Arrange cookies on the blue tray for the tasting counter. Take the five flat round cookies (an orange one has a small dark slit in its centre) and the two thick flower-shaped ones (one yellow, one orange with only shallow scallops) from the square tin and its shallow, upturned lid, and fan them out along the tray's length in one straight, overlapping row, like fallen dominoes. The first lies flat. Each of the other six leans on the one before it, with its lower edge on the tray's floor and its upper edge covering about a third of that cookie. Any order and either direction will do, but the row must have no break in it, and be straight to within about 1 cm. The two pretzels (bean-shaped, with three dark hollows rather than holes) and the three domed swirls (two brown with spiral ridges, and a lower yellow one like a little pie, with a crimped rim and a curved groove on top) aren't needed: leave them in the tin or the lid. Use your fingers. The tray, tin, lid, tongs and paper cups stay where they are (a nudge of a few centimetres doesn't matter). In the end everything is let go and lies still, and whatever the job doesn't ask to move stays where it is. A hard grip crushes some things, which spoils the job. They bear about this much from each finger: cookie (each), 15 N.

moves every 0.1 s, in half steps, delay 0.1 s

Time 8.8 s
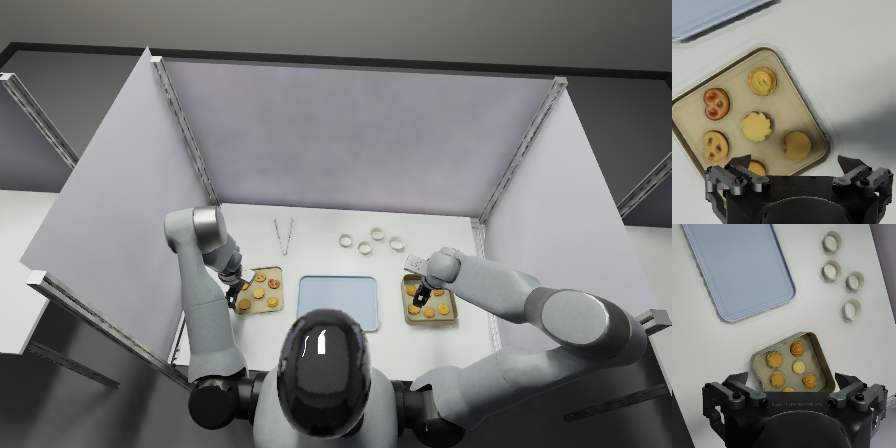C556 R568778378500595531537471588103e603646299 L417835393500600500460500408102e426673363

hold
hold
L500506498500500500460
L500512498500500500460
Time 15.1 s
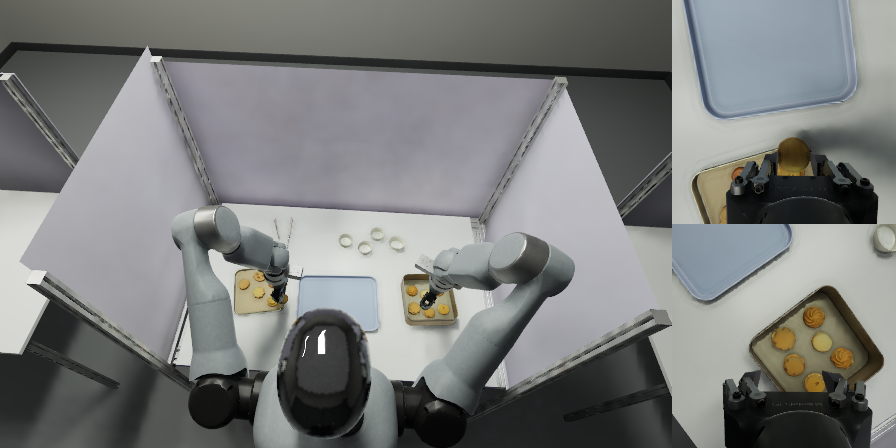C556 R583815382501599511559491580074e595661335 L454835393500600500483500401038e429676365

R518546503492510502494 L560500503500488500500e499522510
R520552505492510502494 L578498502500488496500
R512536503496506500494e493528526 L548500507502492500500
R510528503496506500494e491522523 L542500506502494500500
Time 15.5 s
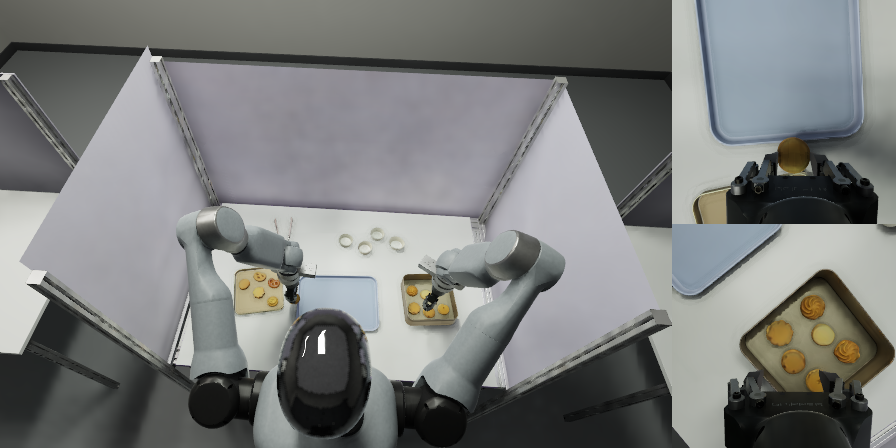C556 R586823382501600506564495577067e596667340 L465834393500600500490500400038e430679367

R512528501494504500494 L538500504500494500500
R514528501496504500494 L540500504500494500500
R510524501496504500494 L530500504
R506518500496504500494 L526500505502496500500
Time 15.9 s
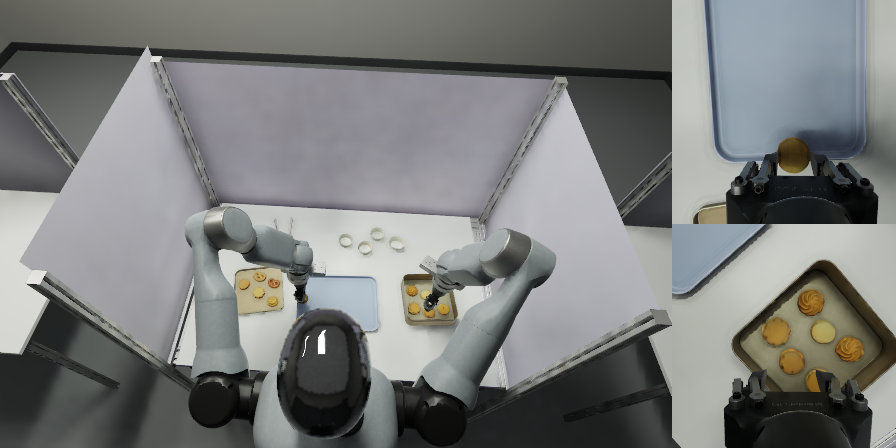C556 R588828383501600503566497575059e595671344 L472834393500600500495500400038e434681368

R506514502498504500495 L520500505
R502512500 L518500503
R502512500 L516500503500498500500
R502512500498502502500 L516500503
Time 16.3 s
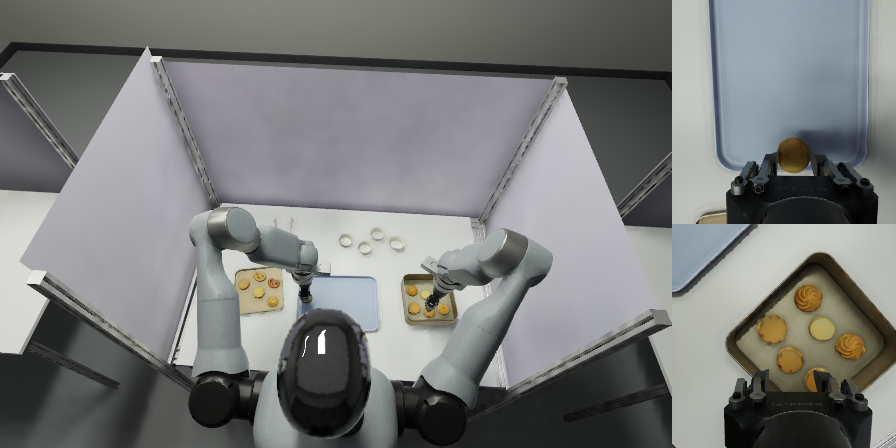C556 R589830383501600502567498574054e596674345 L476834393500600500497500400038e435681368

R502510502 L516502501500496500500
R502510502e492508508 L514502501
R498506500e492504508 L510502501
R502504496 L506500504
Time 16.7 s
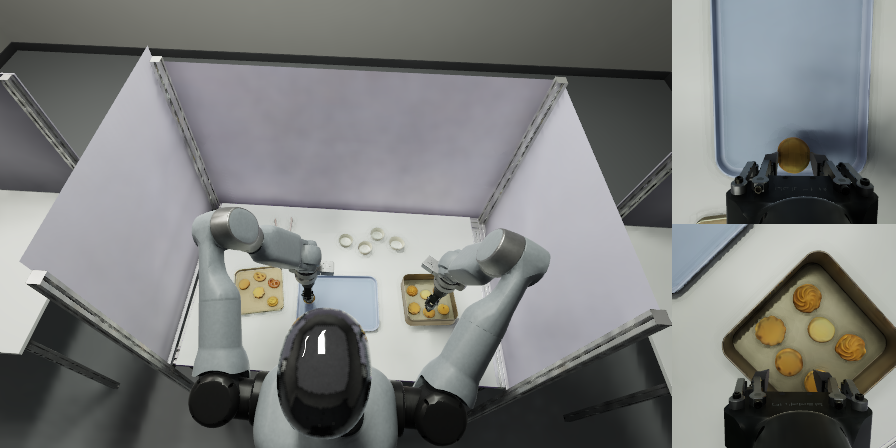C556 R590832384500600501568499573054e595675346 L478834393500600500499500400038e437682369

L504500502
hold
hold
hold
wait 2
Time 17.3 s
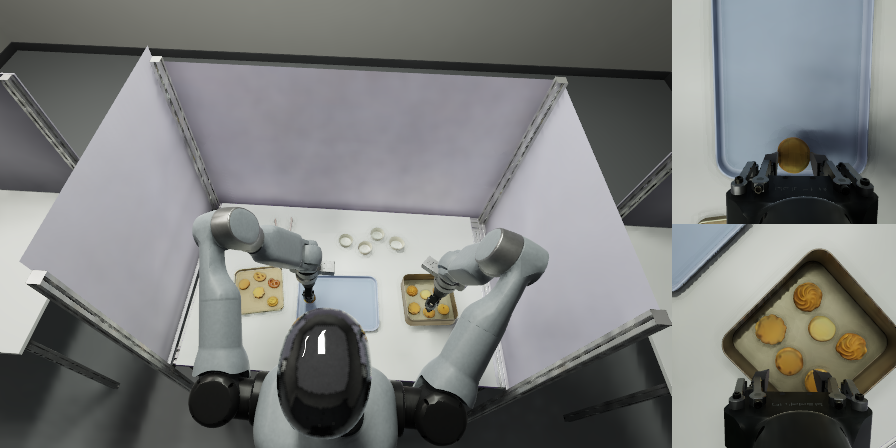C556 R590832383500600501568499573054e595675347 L478834394500600500499500400038e437682369

hold
R500504500 L502502500
R500510500 L506504500
R500512500 L508504500
R498512502 L508506502
R498510504 L508508502
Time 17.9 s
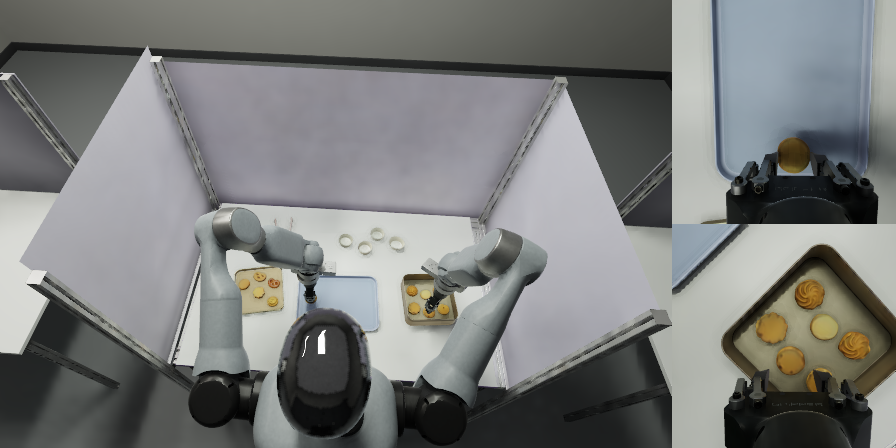C556 R590834383500600501568500573054e595677348 L480835394500600500499500400038e438683369

R496510504 L508508502
R496506504 L506506502
R496508504 L504506502
R496508506 L504508500
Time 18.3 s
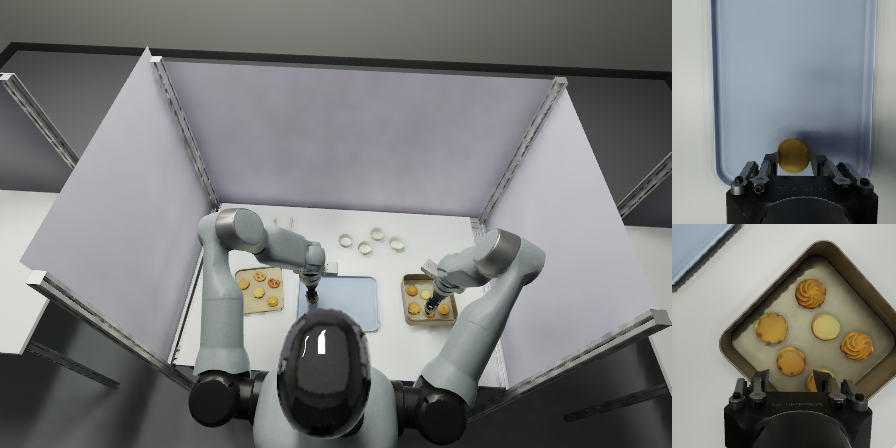C556 R590836382500600500568500573054e595678348 L481836394500600500499500400038e439684370

R496510504 L506510500
R496506504 L506508500
R498506504 L504508500
R498508504 L502510502
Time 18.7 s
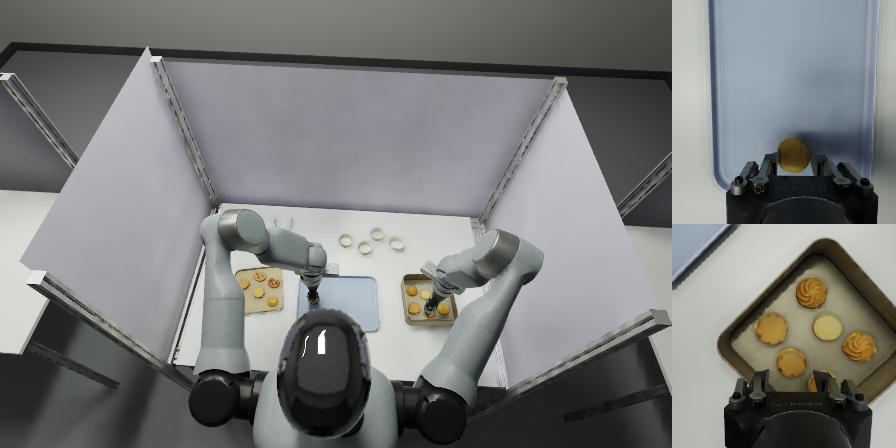C556 R590838382500600500568500573054e595680349 L482838394500600500499500400038e440686370

R496510504 L502512500
R496508504 L502510502
R496508504 L502512500
R498508504 L502512502
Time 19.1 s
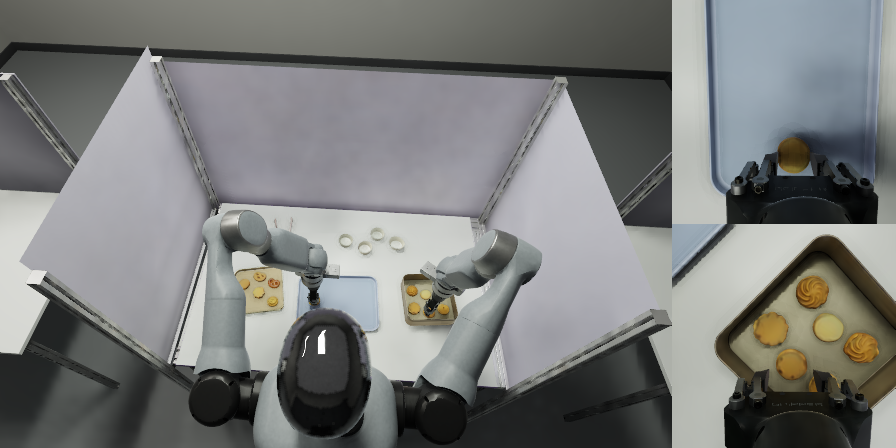C556 R590840382500600500568500573054e595681350 L482840394499600500499500400038e441688371

R496510504 L502512500
R496508506 L500510502
R496508504 L500508500
R498510504 L500508500
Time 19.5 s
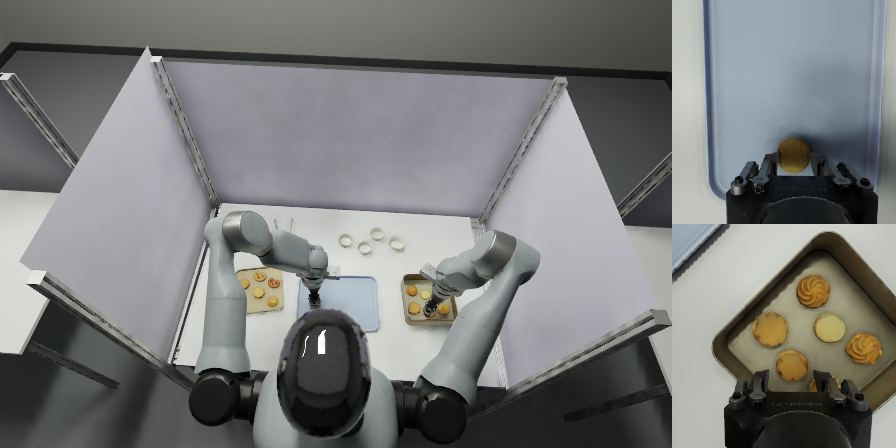C556 R590842382500600500568500573054e595683351 L483842394500600500499500400038e441690372

R496512504 L500508500e492512502
R496510504 L498506500e490510503
R496508506
R496506506 L498500504
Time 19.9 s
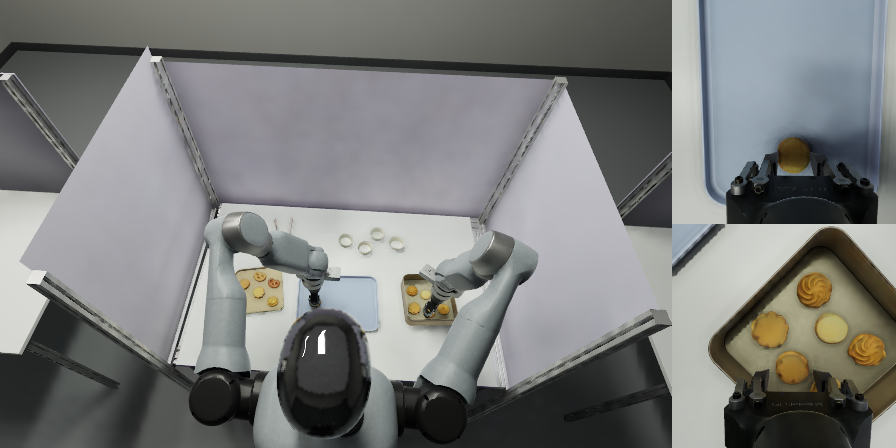C556 R590844382500600500568500573054e595685352 L483844393500600500499500400038e440691372

R496506504
R496508504
R496508504
R496508504
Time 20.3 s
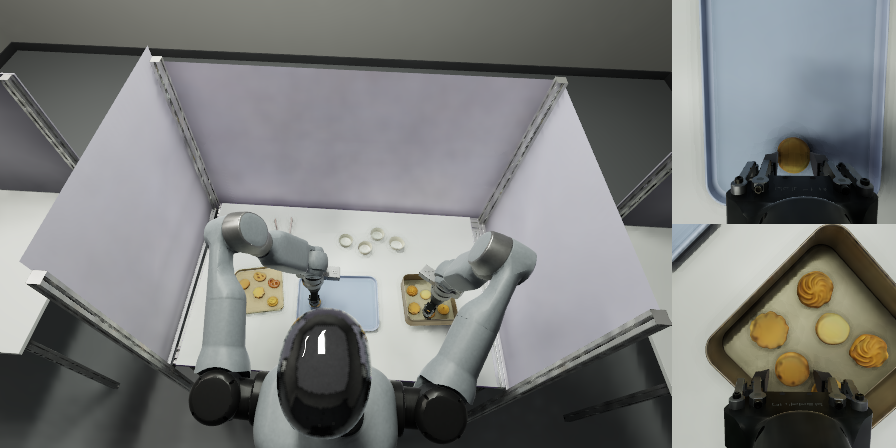C556 R590846382500600500568500573054e595686352 L483844394500600500499500400038e440691372

R496508506
R496508506
R500500500
R500500500
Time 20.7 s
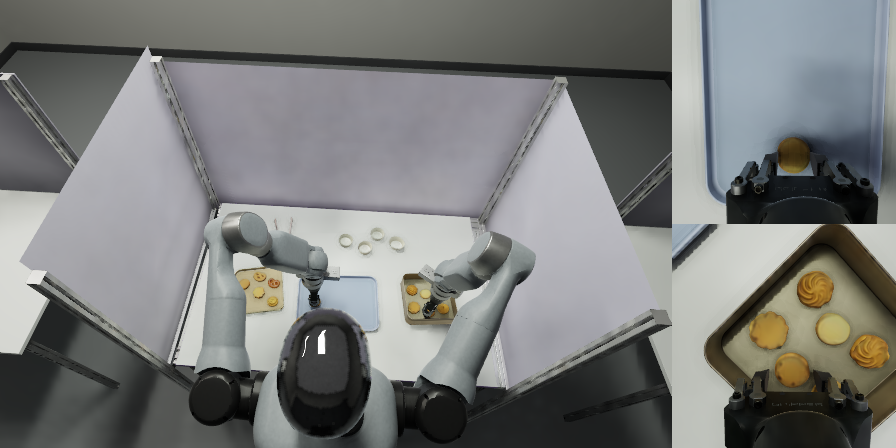C556 R590846383500600501568499573054e595687352 L483844394500600500499500400038e440691372

R500498502
R500496500
hold
R500496500500500500495 L500504500
R500496502500502500495 L500510500
R500496500500502500494 L500508500
R500496500500500500494 L500504500500500500514
